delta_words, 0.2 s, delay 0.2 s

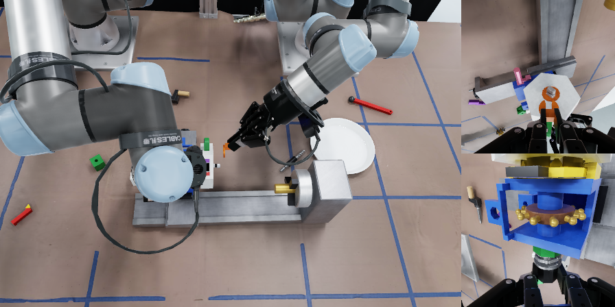R -152 656 331, -28 84 46, 4 49 -87, 27. L 41 607 369, -67 69 -27, 3 -34 -94, 12. Camera 792, 5 87 49, 100 -5 0

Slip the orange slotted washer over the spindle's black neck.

R right 2 away 1 tipaway 0 close 27 L left 6 down 2 near 6 ccw 1 tipleft 2 close 11
